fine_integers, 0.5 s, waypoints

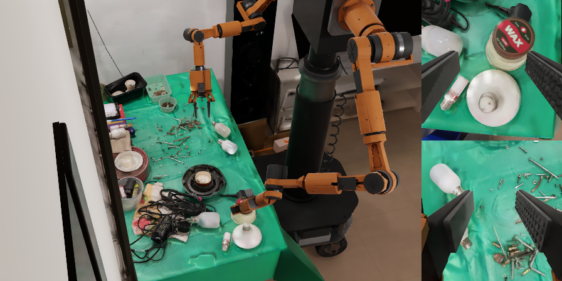R 432 -113 154, 3 44 -90, 100 -9 -1, 44. L 371 380 130, 12 -53 -84, -98 -18 -2, 66. Base. Camera 705 1499 1616, -13 -70 -70, -98 19 0
43250,-11271,15444,-20655,-18783,-4705,4406,37121,37954,12973,20793,-17488,6392,6561,0,0,0

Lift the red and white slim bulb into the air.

43243,-11294,15439,-20654,-18783,-4706,4413,44529,45506,9564,17196,-21782,4110,4124,-4,2,-6
